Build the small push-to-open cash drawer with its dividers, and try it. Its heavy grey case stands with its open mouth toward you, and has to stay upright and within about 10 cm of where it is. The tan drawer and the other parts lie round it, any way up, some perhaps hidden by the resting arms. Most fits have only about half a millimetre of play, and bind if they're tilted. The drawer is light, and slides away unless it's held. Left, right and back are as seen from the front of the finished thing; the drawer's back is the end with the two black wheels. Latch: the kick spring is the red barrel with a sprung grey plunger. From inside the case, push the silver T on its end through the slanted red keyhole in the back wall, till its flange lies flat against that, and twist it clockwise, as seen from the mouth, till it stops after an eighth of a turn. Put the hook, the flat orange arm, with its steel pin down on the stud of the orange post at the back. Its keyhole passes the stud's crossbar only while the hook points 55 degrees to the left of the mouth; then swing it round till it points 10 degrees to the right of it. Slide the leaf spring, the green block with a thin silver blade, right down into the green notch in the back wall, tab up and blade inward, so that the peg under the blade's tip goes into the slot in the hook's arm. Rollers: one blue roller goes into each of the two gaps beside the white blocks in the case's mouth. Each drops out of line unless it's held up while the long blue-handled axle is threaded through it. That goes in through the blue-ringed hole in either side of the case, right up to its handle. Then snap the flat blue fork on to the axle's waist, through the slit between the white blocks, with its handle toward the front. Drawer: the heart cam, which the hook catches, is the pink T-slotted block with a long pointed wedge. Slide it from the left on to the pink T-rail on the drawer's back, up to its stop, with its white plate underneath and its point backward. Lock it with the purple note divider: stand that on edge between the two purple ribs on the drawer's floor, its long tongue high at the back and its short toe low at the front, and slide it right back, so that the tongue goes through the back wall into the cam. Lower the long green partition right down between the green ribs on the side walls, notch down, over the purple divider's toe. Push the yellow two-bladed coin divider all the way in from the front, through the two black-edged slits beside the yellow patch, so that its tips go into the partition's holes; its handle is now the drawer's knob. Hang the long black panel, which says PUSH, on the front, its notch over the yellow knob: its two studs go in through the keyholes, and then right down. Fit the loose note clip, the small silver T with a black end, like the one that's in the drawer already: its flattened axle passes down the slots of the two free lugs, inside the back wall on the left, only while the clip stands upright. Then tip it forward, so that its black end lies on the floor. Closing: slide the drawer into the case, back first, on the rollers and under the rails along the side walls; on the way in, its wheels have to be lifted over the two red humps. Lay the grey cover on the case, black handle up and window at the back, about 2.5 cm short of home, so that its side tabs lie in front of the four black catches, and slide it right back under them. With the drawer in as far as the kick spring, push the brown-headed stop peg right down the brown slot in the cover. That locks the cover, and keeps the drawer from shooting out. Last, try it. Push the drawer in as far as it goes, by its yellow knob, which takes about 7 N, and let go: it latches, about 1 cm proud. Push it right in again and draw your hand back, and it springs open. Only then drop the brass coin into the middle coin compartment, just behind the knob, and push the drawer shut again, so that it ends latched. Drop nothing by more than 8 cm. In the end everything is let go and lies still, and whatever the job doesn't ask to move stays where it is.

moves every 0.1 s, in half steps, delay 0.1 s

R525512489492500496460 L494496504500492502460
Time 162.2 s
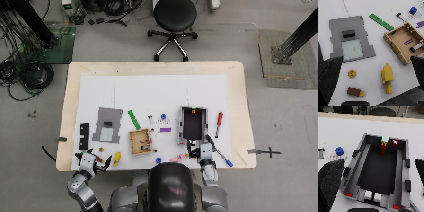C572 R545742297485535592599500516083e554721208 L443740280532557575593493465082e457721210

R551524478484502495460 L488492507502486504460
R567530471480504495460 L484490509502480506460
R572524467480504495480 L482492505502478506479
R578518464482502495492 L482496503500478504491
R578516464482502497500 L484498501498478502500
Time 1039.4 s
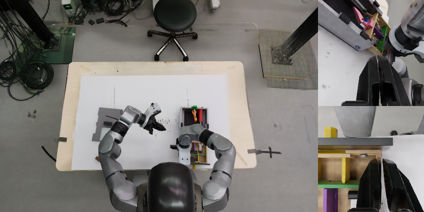C572 R531769273498586450400499503005e562705278 L512744304583550475522431431000e458704278

R498496508
R498496508
R498496508
R496496506
R496496506
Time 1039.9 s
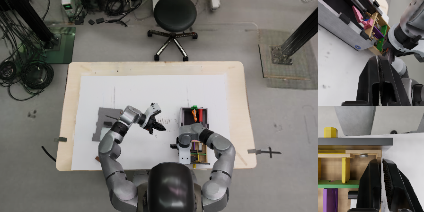C572 R531769274498586449400499503005e561705279 L512744304583550475522431431000e458704278

R496496506
R498496508
R498496508
R498496508
R498496506
R498496506
R498496506
R498496506
R499496512500500500495
R499496518
R501498520496500500495
R499498520
R501496520
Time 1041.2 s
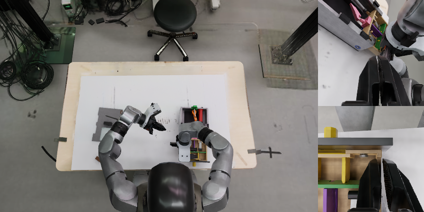C572 R531769276498586449400500503005e559705279 L512744304583550475522431431000e458704278

R501498518498502500495
R501498512
R501498514498500500495
R501498514
R501500512
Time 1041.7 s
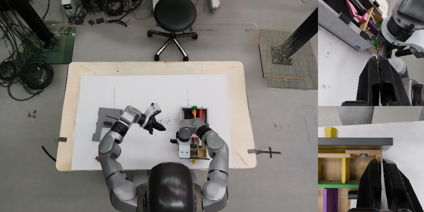C572 R531769279498585447400500504005e555706280 L512744304583550475522431431000e458704278

R500500506
hold
hold
hold
hold
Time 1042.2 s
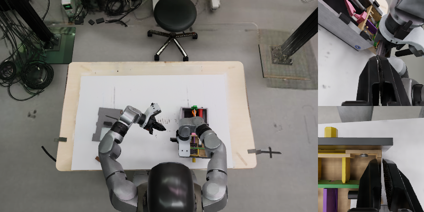C572 R531769280498585447400499504005e553707280 L512744304583550475522431431000e458704278

R498502500500500500514
R498506500500500500507
R498504502
hold
R504502500
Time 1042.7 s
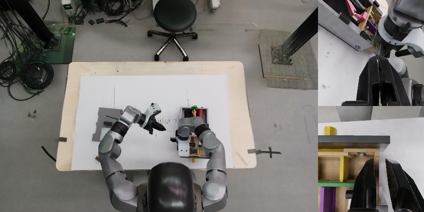C572 R530769280498585447400500503012e551707280 L512744304583550475522431431000e458704278

hold
hold
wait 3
R502486508 L472504503506486508540
R503472516 L442510507513474513540
R509452520500508502500 L430508505517468515540
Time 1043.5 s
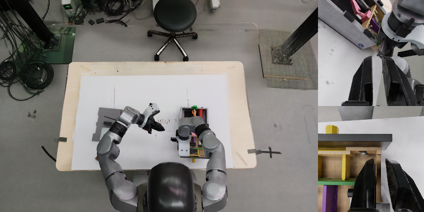C572 R531768281499585447400500503012e553706280 L508745305582554481528433431020e455704276

R515444519498514504500 L430508507519466515526
R528450503498528508500 L432510507519466515513
R529462487499538514500e587448486 L430512509521466515505
R525476487500530508500e564458489 L458502510514478507500
R515482481498526510500 L455506512516478509500
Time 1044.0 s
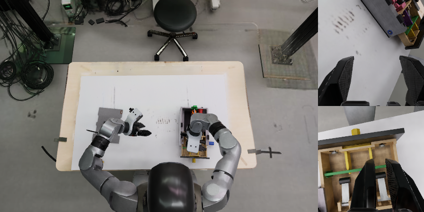C572 R540758283487585449402498522012e567698279 L490750306574567509555448435055e441705263

R519484481497534512500 L443512513517472511500
R524486491498530508500 L450510508514476509500
R514486489498528510500 L453506512516476509500
R518482491500534510500 L441512515519472513500
R516486495500530508500 L450512508512478509500
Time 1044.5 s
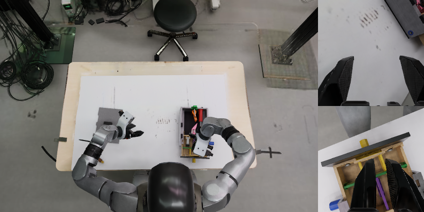C572 R545756280473584452409494540012e575693274 L480754307566571527569459441055e437705255

R512486495500530510500 L451510512514476509500
R516484495498536510500 L437516513517472513500
R516486495498530508500 L446514509515476511500
R514486497500530510500 L443512513517476513500
R520484497500536510500 L433518513517472515500
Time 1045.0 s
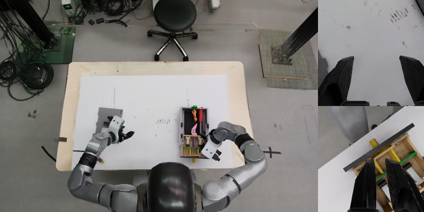C572 R550754278460582460421490560012e583689267 L468758309553572544582470451055e434705247

R518486499500530508500 L442516509513476513500
R514484499500530510500 L436518511515474515500
R518484497500534510500 L428524509517470517500
R518486497500530508500 L440522505513476513500
R514488497500530510500 L436522507515476515500
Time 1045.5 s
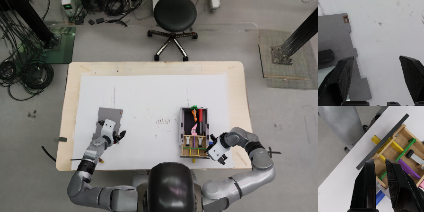C572 R556751277448580471438487577012e587686261 L456763310536572560592482465055e434707242

R520488497500536510500 L426528506515472517500
R520488497500530506500 L436528501511476516500
R518488499500530508500 L432526503513474517500
R520488497500534508500 L426534502513472519500
R522488497498532506500 L436534497511476516500
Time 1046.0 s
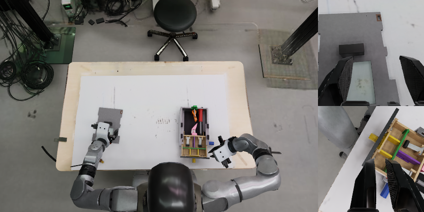C572 R559749276439577484456484588012e589683255 L445768313518567572598494481055e436711239

R524488501500536506500 L458520492505486512500
R524488499500540510500 L478506491500494506500
R532486496498546510500 L488504491
R532484498500548510500 L492506490
R534486502500550508500 L492506490
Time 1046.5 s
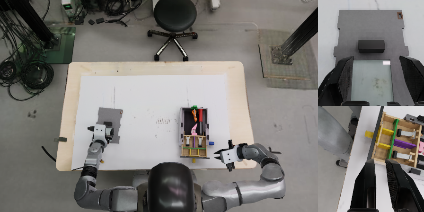C572 R565746276432573504487482598012e591680249 L439770313509565576599499489055e438714239

R532486500500550508500 L492506490
R530488501498548510500 L492506490
R530488499498548510500 L492506490
R532488500498550508500 L492504490
R534488500498550506500 L494502494
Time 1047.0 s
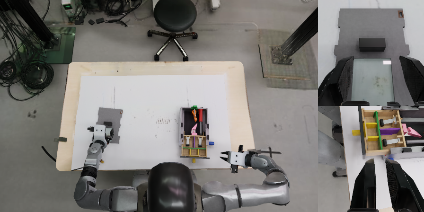C572 R570744276432568526519483597012e591678245 L439771313509565575599499489055e438714238

R532490500498550508500 L496502496
R532490498498550508500
R532490498498550508500
R532492498498550508500
R530494499496550506500
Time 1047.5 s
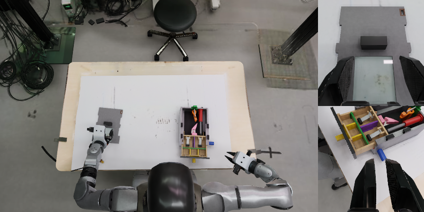C572 R575741277441563551555486582012e591675242 L438771312508566575599500490055e438714238

R532494498496550506500
R532494498496550506500
R530498497494550506500
R530496497494550506500
R528500497494550506500
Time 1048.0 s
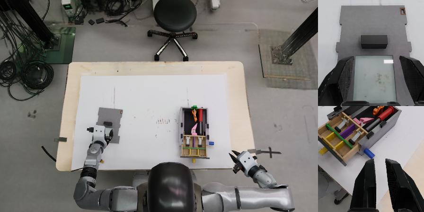C572 R579739279456559567579490561012e591673241 L438771312508566575599500489055e437714238

R524504497494550506500
R522504497494550506500
R516506493492534504500
R514508493492528502500
R512508495492526502500
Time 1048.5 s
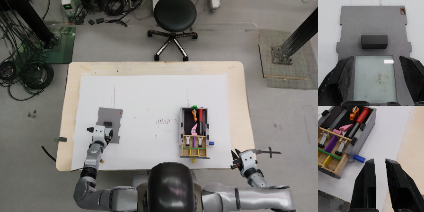C572 R581739282474557578594496534012e590672240 L438771312508566575599500489055e437714238

R508508500494530502500
R508506498494524502500
R506506492496512500500
R506504490496506498500
R508504490
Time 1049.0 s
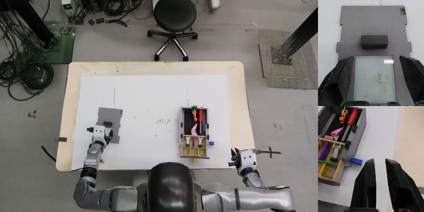C572 R582739283485558580598498520012e590671240 L438771312508566575599500489055e437714238

R505506488
R505506488
R503504488
R503504488
R503504488
R505506488
R505506488
R505504488
R503504488
R505506488
R505506488 L501510516
R505506488 L499518528
R503504488 L499518524
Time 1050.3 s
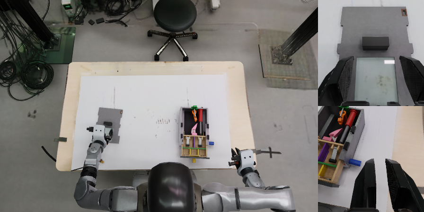C572 R582739284486558581598498519012e590671240 L438771314508565575599500490055e438714239

R503506488 L503522514
R505506488 L503520516
R505506488 L507518520
R503504488 L503514512500500498500
R503504488 L504512510
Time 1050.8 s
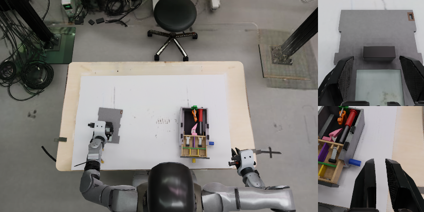C572 R582739284486558581598498519012e590671240 L437775318507566575600500490055e441717245

R503506488 L507510512
R505506488 L507510514
R505504488 L507510512
R503504488 L507510512
R503504488 L508508508
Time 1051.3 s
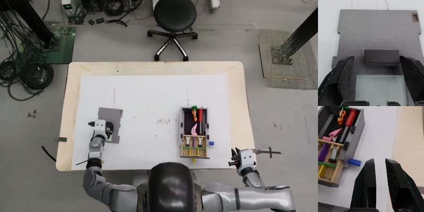C572 R582739284486558581598498519012e590671240 L437777320507565575600499491055e443719248

R505506488 L508506506
R505506488 L508502504
R505506488 L510500504
R503504488 L510500506
R503504488 L510500506
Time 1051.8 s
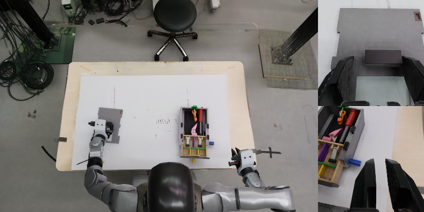C572 R582739284486558581598498519012e590671240 L437778321507566575600500491055e444719249

R505504488 L510500504
R505506488 L510500504
R505506488 L510500504
R505506488 L510500504
R503504488 L510500504
R503504488 L510500504
R503506488 L510500504
R505506488 L510502504
R505504488 L508500502
R503504488 L504500502
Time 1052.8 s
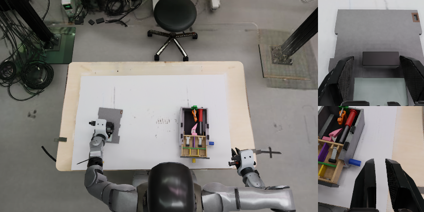C572 R582739284486558581598498519012e590671240 L438778321508565575600499490055e444719249

R503504488
R505506488
R505506488
R505506488
R503504488 L502500502500500500460
R503504488 L502500502500500500460
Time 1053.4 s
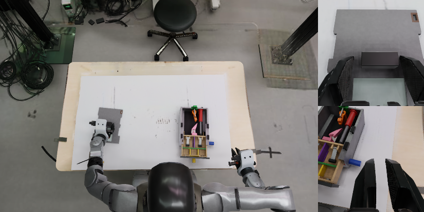C572 R582739284486558581598498519012e590671240 L438778321508565575599499490049e444719249

R505506488 L502500500500500500460
R505506488 L502500500500500500460
R505506488 L502500500500500500460
R503504488 L500500500500500500460
R503504488
R503506488
R505506488
R505506488
R505506488
R503506488
R503506488
R503504488
R503506488
R505506488
R505506486
R503504488
R503504488
R503504488 L502482500
R505506488 L502464498
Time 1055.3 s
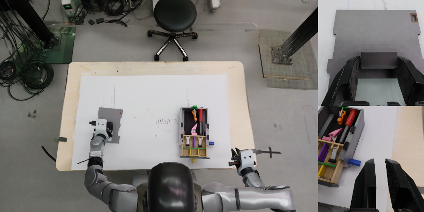C572 R582739284486558580598498519012e590671240 L438778321508566575599500490040e444719249

R505504488 L522450493502514500490
R505504488 L543446488504528498490
R505504488 L563454481504538496490
R505504488 L569464477502542496490
R505504488 L571472475502544496490
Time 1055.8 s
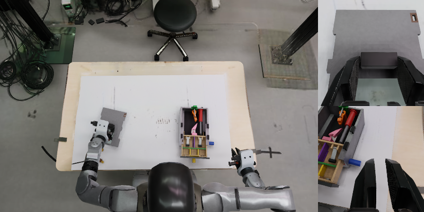C572 R582739283486558580598498519012e590671240 L444770317519566572597500474040e438714243

R506506490 L569478473502544498490
R504506490 L565482471502544500490
R504504490 L565482471502544500490
R502504490 L565486469502546500490
R504504490 L566490467502546498490
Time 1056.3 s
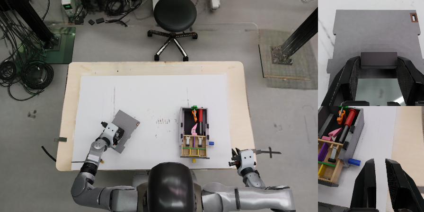C572 R582739283486558580598497519012e590671240 L458766310543566562583498444040e436711241

R504504490 L564494467502546500490
R504506490 L563492469504544500490
R504506490 L563494469504544500490
R504504490 L562498467502544498490
R502504490 L565500469502544498490
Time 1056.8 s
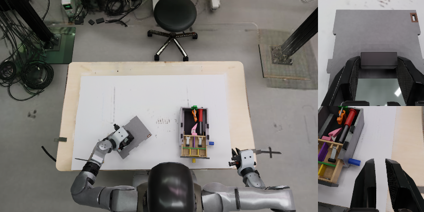C572 R582739283486558580598497519012e590671240 L472766302561566544560498420040e436710243

R502506490 L566502467502546498490
R504506490 L562508465502544500490
R504504490 L562510463500544500490
R502504490 L556514465500542500490
R504504490 L549516470500536500490
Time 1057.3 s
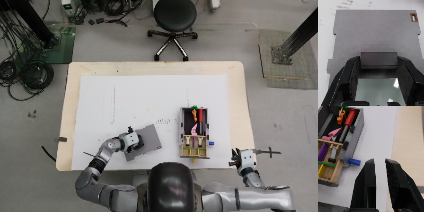C572 R582739283486558580598497519012e590671240 L486767295573565522530498405040e438713246

R504506490 L539514476500530498490
R504504490 L531512480500524498490
R504504490 L525510485500518498490
R502504490 L521510487502516500490
R504504490 L520506491502512498490
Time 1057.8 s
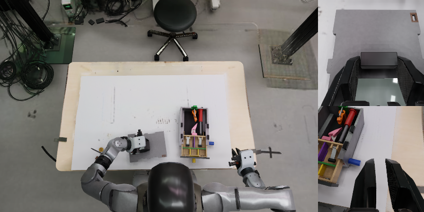C572 R582739283486558580598497519012e590671240 L493771290576565507511497401040e442716250

R504504490 L516504495502510498490
R504504490 L516502495500508498490
R504504490 L516502495500510498490
R504504490 L516502493500510498490
R504504490 L514502495502508498490
